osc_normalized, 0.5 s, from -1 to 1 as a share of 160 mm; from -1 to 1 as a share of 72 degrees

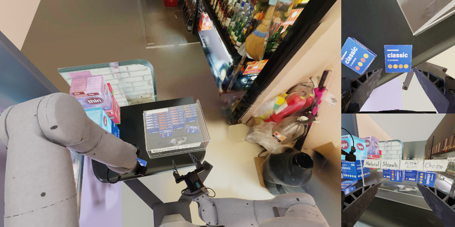R 296 -69 82, 95 30 0, 30 -95 0, 81. L 276 161 28, 0 1 -100, -46 -89 -1, 73. Camera 115 6 868, 48 -6 -88, -12 -99 0

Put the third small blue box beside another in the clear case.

[-0.076, 0.285, 0.011, -0.226, 0.149, 0.171, -0.98, 0.047, 0.227, 0.719, 0.008, -0.007, -0.003, -0.88]
